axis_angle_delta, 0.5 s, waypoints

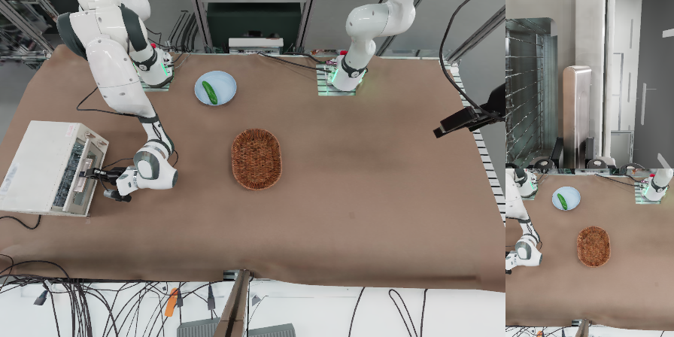R 618 -111 172, -3 -100 4, 0 4 100, 19. Camera 843 543 923, -32 -1 -95, 0 100 0

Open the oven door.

position: -0.1 5.5 -4.7; rotation: 0.54 0.02 -0.84 1.1; gripper: 0.6
